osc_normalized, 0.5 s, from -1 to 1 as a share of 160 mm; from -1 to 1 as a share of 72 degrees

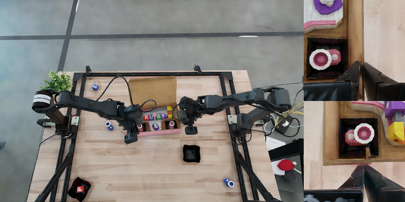R 32 -149 67, -4 41 -91, 100 9 -1, 0. L -25 85 78, -20 -41 -89, -96 -8 26, 5. Camera -305 10 1041, 43 0 -90, -1 -100 0

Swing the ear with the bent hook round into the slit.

[0.002, 0.012, 0.007, 0.001, 0.000, -0.001, 1.00, -0.005, 0.019, 0.072, 0.003, -0.009, 0.000, 0.49]
